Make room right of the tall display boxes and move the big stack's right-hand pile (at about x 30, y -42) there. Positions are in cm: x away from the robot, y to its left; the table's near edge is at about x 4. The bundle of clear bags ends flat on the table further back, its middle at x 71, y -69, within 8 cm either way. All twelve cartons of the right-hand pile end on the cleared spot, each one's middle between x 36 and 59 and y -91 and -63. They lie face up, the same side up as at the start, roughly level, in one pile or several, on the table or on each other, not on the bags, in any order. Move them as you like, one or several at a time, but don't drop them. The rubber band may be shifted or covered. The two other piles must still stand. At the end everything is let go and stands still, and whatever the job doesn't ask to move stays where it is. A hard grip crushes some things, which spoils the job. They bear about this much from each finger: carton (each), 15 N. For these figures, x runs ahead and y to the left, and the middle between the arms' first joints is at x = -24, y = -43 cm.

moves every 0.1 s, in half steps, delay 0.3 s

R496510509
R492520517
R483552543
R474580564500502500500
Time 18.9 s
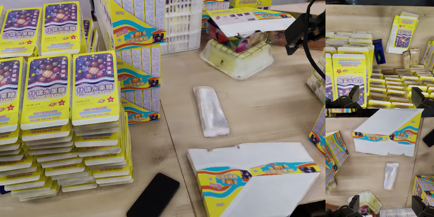C542 R570582382492587548401500483088 L389581349490586549402500480088

R464616595500504500500
R453642615498506500500
R446660630498506500500
R441672637498506500500
R437678642500506500500
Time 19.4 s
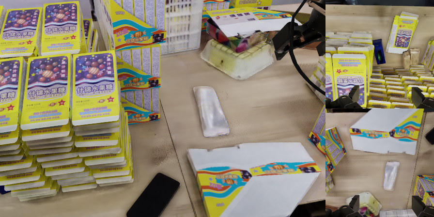C542 R567592392493587548401500484088 L389581349490586549402500480088

R437680642500506500500
R437682644500506500500
R437682644500508502500
R437682644498508502500
R437682644498508502500
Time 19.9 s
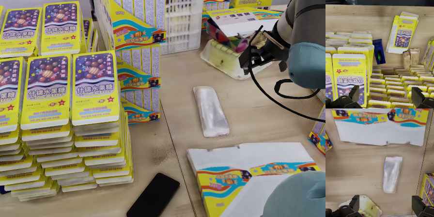C542 R559618413494588548401500487088 L389581349490586549402500480088

R437682644498506500500
R437682644500506500500
R441670635
R447658626500506500500
R457626599
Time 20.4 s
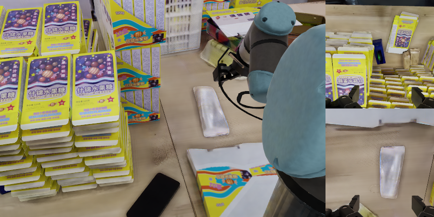C542 R550645435496588547400500491088 L389581349490586549402500480088

R467598577
R477564550
R488538530
R492520517
R496508509
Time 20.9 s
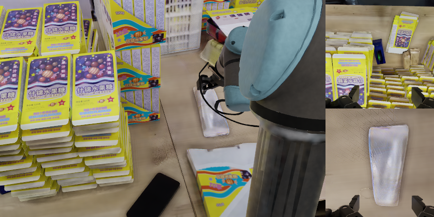C542 R543665451497588547400500494088 L389581349490586549402500480088

R497504505
hold
hold
hold
hold
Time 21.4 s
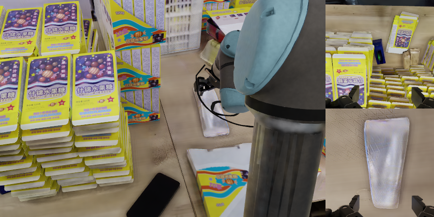C542 R542668453497588547400500494088 L389581349490586549402500480088

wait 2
R500502508
R498506518
R493522545
R487538571
R485562589
R483580599
R486588587
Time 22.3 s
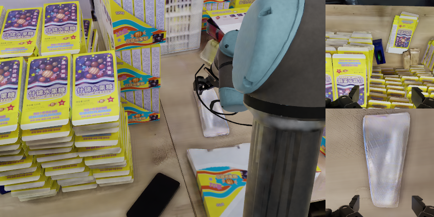C542 R542669455497588547400500494088 L389581349490586549402500480088

R488590575
R493578554
R496566538
R497546522
R499530512
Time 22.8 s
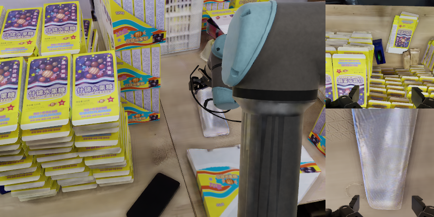C542 R540680468497588547400500494088 L389581349490586549402500480088

R501516506
R499508504
R500504502
hold
hold
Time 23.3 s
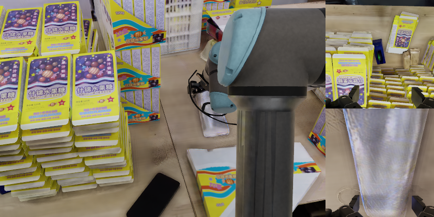C542 R539687472497588547400500494088 L389581349490586549402500480088

hold
hold
R500498500500500500460 L503506495498500500460
R500498500500500500460 L508514489496500499460
R500498500500500500460 L521534476494500499460
L533550462490500498490
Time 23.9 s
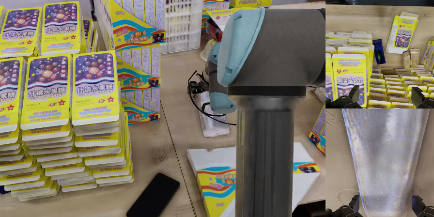C542 R539687472497588547400500494088 L389581349490586549402500480088

R500498500500500500460 L552578446486500497460
R500498500500500500460 L569600433484500497460
R500492500500500500460 L587624436484502497460
R500482502500500500460 L600642443486502497460
R492466517500500500460 L613650467494502499460
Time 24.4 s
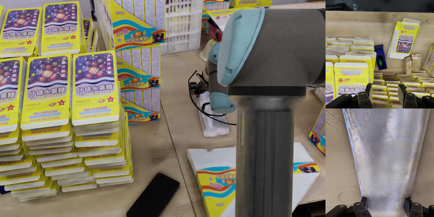C542 R539687472497588547400500494061 L393587345491588546402500480048

R487452532 L623654489500504500468
R473448568 L635650510510504502484
R461450598500498500490 L642646524518506502492
R452460631 L648640533524506503494
R445478654 L651638538530506504500
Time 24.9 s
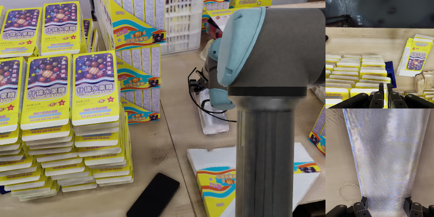C542 R539684474497588547400500494060 L409608338492591541402500481007

R442490670500496500490 L649640541534506505500
R442502678 L645644541536506505500
R443512682 L634652544540502506500
R445520683 L623660546542500507500
R451526667 L606662551543496507500
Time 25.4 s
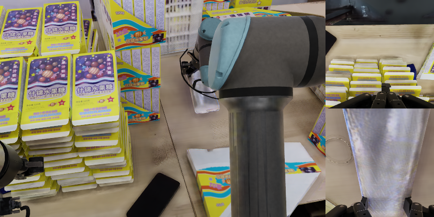C542 R532678494497588547400500493060 L431629343491585552401500484000

R455530654 L591660554545492507500
R465538626 L571644552543490507500
R472544604 L554628546540490506500
R480544574 L535598536532492505500
R487542552 L523574527524494503500
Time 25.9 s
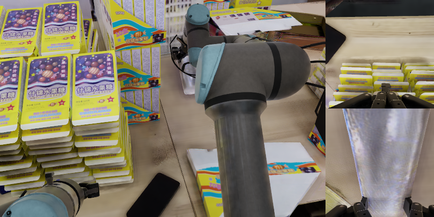C542 R523680523496588547400500492060 L451656352487570570402499482000

R491532531 L513546517516496501500
R494522517 L508526510510498502500
R496516509 L505514505
R499510504 L502506502
R500508502
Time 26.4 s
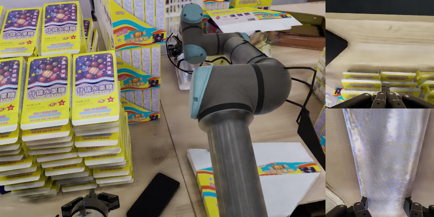C542 R521685532496588547400500492060 L455668356483559579402500479000

R500506500
R500504500
hold
hold
hold
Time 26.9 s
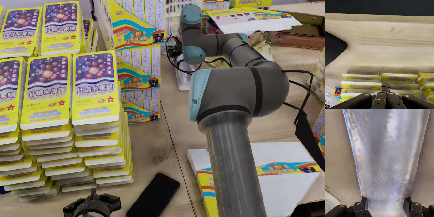C542 R521687533496588547400500492060 L455669357482558579402500478000

hold
L499506504500498500500
L498512510500496500500
L495528523502490500500
L492544537504484501500
L490556549508480502500
L488564557508476502500
L487556550508480502500
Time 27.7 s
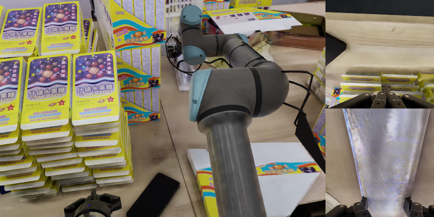C542 R521687533496588547400500492060 L455670358481558579403500477000

L489548541506482501500
L492532527504488501500
L494520517502492500500
L498512510
L499506506
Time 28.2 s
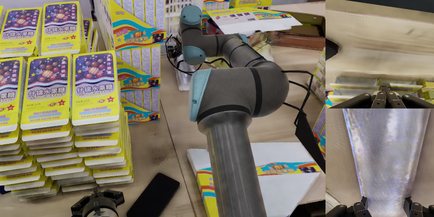C542 R521687532496588547400500492060 L454679365472555579406500466000

L499502504
hold
hold
hold
hold
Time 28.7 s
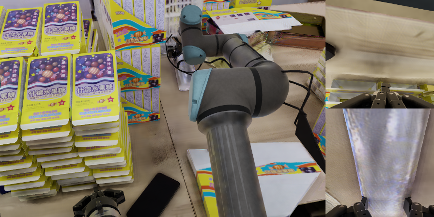C542 R521687532496588547400500492060 L453680367470555578406500465000

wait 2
L498502502
L497502504
L494504509
L491506514
L492506517
L495506515
L501506513
L508504510
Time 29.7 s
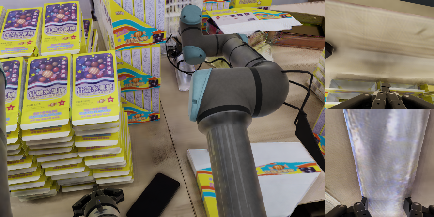C542 R521687533496588547400500492060 L452681368470555578407500464000

L514504509
L519502508
L523502509
L527502510
L529504508
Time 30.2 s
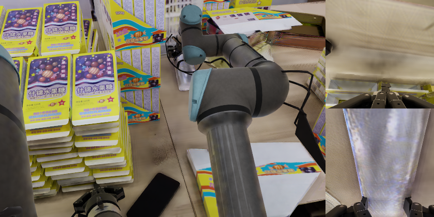C542 R521687533496588547400500492060 L453681370470554578407500464000

L529504508
L525504507
L521502506
L516502503
L510502502
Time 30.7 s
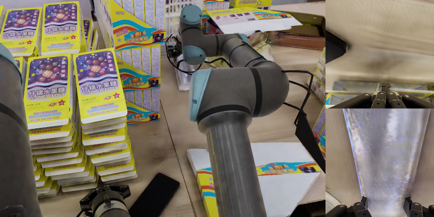C542 R521687533496588547400500492060 L457681371470554578407500464000

L506502499
L504502499
hold
hold
hold
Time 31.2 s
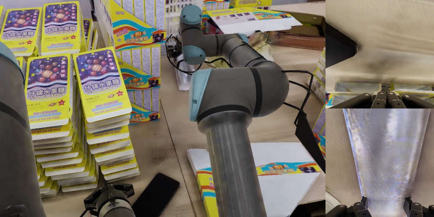C542 R521687533496588547400500492060 L459682372470554578407500464000

hold
hold
R500492498500498500528 L495500503500504500500
R501482496500498500528 L491502506
R502470492500498500528 L489502512502508500500
R502460488500500500528 L487504516502510500500
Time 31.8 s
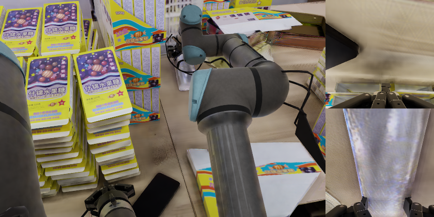C542 R521687533496588547400500492060 L459682372470555578407500464000

R507442477500500500528 L488506518502510500500
R511428468500500500514 L490506518504510501500
R519408439 L497506516504512501500
R526392414 L503504513504512501500
R535394381500486500500 L512502511504512501500
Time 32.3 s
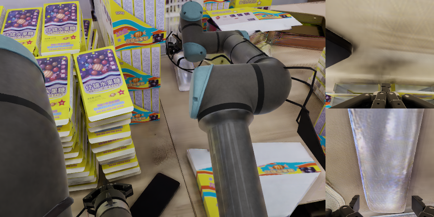C542 R520682531496588547400500491088 L458682373474554580405500468000

R539398355500472500500 L521500506502510502500
R541412333500448500500 L527500506502508502500
R544424321502430500500 L534498503502506500500
R543436315502414500500 L538498504502506500500
R541446313502404502500 L538498506502506500500
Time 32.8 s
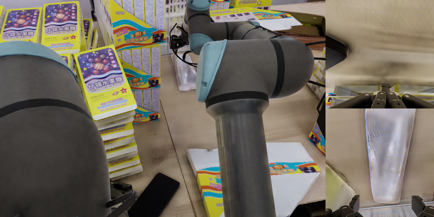C542 R524667517493588546401500486088 L459683375478553582403500474000

R539456314504400503500 L537498508500508502500
R537464314504396503500 L537498508499508504500
R534474309504398503500 L537500508498512508500
R531482304504398503500 L537500508498512510500
R516490299502406502500 L527500506496518518500
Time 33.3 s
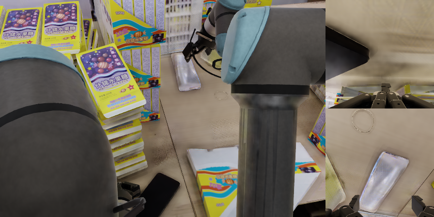C542 R530658490474588539417500445088 L465683376481552583403500477000

R502496296502414502500 L520498504495522523500
R482500296502422502500 L508498502493528533500
R465502296502428502500 L498498500491532543500
R448504301502432502500 L490496500489534551500
R435506304500434502500 L484496499488536557500
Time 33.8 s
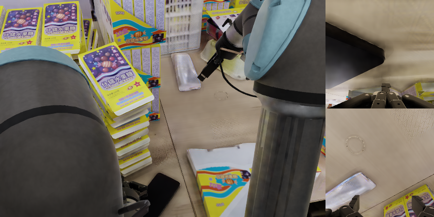C542 R534655458456588520458500409088 L470683377484553584401491487000

R417508311500432502500 L482496500485538562500
R401510318500432502500 L482496500484540564500
R382514334500424502500 L479496512482548574500
R364516351500418502500 L477496522481554582500
R351526383500414502500 L472496537480556584500
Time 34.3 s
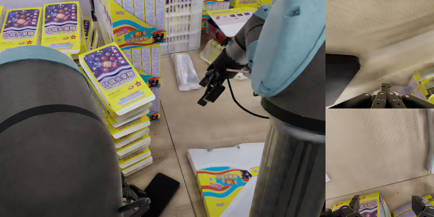C542 R526656431451587505489500401088 L469683377485553583406467504000

R341534411500410502500 L469494549483554582500
R351540440500418502500 L463496558486546569500
R363546461498428500500 L458498565490538557500
R395540476498446500500 L461498557494526540500
R419534485498460500500 L468498546497516524500
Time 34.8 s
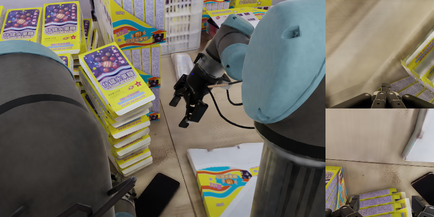C542 R503659410453587483536500407088 L465683381485555582435432534000

R449524491498474500500 L477498532497508514500
R470516496500486500500 L486500519499504506500
R484510497500492500500 L490500510
R492506498 L495500505
R496504499 L495498503
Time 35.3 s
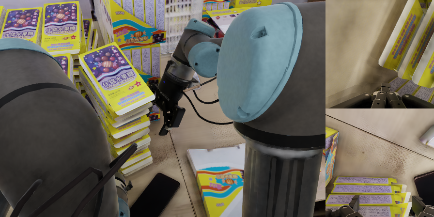C542 R490664407459587472556500417088 L461683388485555582451424542000

L498498502
hold
hold
hold
hold
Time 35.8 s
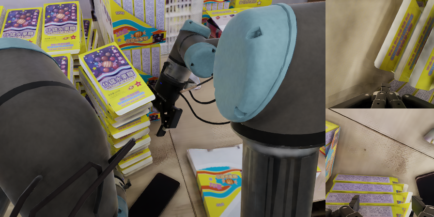C542 R488664407459587471558500419088 L460683389485555582452423543000

hold
L499500504
L498500508
L499500514
L500500518
L505502515
L509502514
L514504511500502502500
L517504508
L511504506
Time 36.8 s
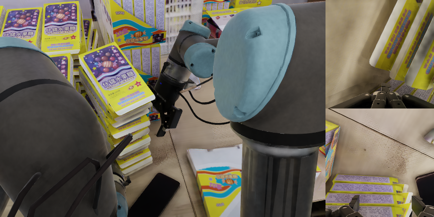C542 R488665407459587471558500419088 L460682391485555582451423542000

L505504505
L499504504
L493504503500504500500
L492504500
L494504501
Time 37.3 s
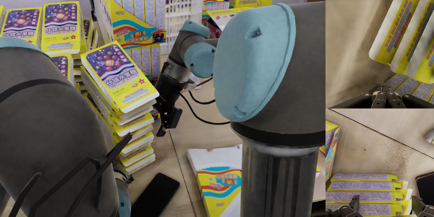C542 R488665407459587471558500419088 L462682392485555582452423543000

L496504499
L498504500
L498504498
L498504498
L498504498
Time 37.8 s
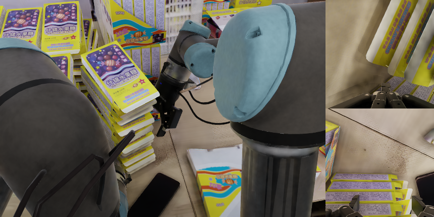C542 R488665407459587471558500419088 L461682393487555583452423543000

hold
hold
hold
hold
hold
R499506504 L500500502
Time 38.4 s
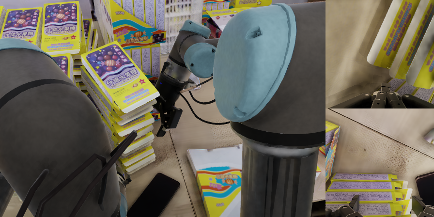C542 R488665407459587471558500419088 L461683392487555583453423543000

R496512507502500498500 L499500504
R490528516507500495500 L496500507
R486546526509502494500 L496498511
R477568530512502492500 L493498513
R473586533512502490500 L493498515
R471590531510500492500 L493500515
R472588525508500493500 L491500514
R474582519 L491500514
R473578513 L490500516
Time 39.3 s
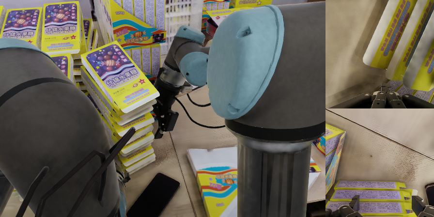C542 R486672411462589476558502418088 L460683394487555583453423543000

R478564510 L493500513
R480552506 L494500511
R487536503 L496500507
R491522502 L497498505
R494514501 L499498504
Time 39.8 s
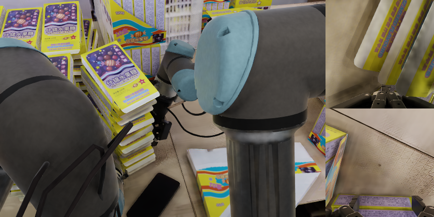C542 R482684414464591478558503418088 L459683396487555583453423543000

R496508501
R498506500
R498504500
hold
hold
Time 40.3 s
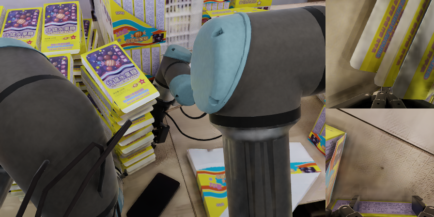C542 R481687414464591478558503418088 L458683396487555583453423543000

hold
hold
hold
R498498500
R496498499 L502500502
R496498497
R498498498
hold
hold
hold
R498500498 L502502500
R496500497 L504502501
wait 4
R500498500 L502500500
R502496500 L504498501
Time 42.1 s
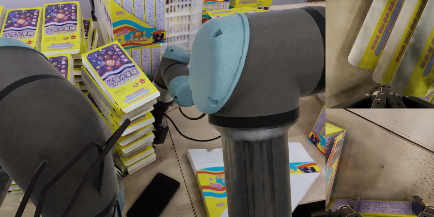C542 R480687414464591478558503418088 L459683397486555583453423543000

R508492500 L508492500
R513490497500502500500 L513488499
R521486496 L519482498500502500500
R527482496500504500500 L525474499500504500500
R534478495500506500500 L531472500
R538476496500506500500 L535470499500506500500
R531482496 L529476500
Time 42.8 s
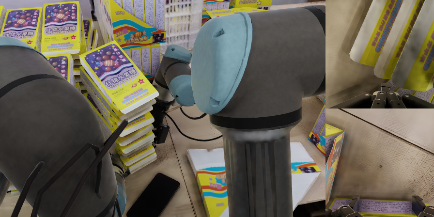C542 R482686413464591478557503418088 L460682397487555582453423544000

R533482497 L531478500
R535484497500504502500 L533478501500506498500
R539484498500504502500 L538478502
R543482499500506502500 L540478504500506498500
R533486499 L532482503
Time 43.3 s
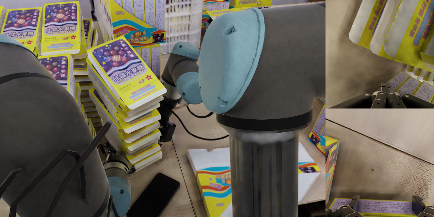C542 R487683413463591479555503417088 L465678397488555582455423545000

R535486499 L534482505
R537488500500504500500 L536482505500506500500
R529490500 L530486504
R533490501500504500500 L532486505
R536490502 L536486505
